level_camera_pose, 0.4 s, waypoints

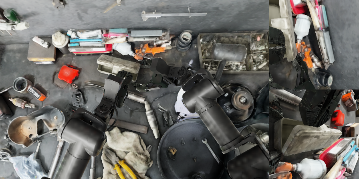R 0 978 283, -76 62 22, 28 0 96, 72. L -29 910 274, 31 55 78, 93 0 -37, 0. Camera 990, 0 98 22, 100 0 0
R500744321424562522528500596072 L493727318531555578593500463000

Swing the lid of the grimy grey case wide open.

R500744321424562522528500596055 L495721327528564572593500464000
